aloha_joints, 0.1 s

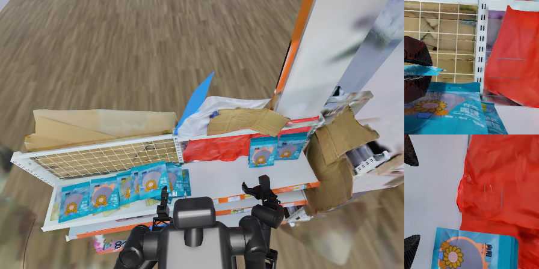R joints 19 -7 -27 -154 16 73 57, 372 -335 154, 78 21 -59, 25 -97 -2, 95. L joints 40 30 -28 -132 -79 36 12, 356 182 126, 100 -5 -6, -6 -7 -100, 10. Camera -111 -39 1375, 56 -1 -83, -5 -100 -2
[0.695, 0.515, -0.480, -2.301, -1.377, 0.625, 0.204, 0.10, 0.340, -0.121, -0.476, -2.684, 0.287, 1.269, 0.990, 1.00]

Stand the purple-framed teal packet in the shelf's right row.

[0.781, 0.529, -0.489, -2.341, -1.397, 0.637, 0.298, 0.00, 0.340, -0.121, -0.476, -2.684, 0.287, 1.269, 0.990, 1.00]
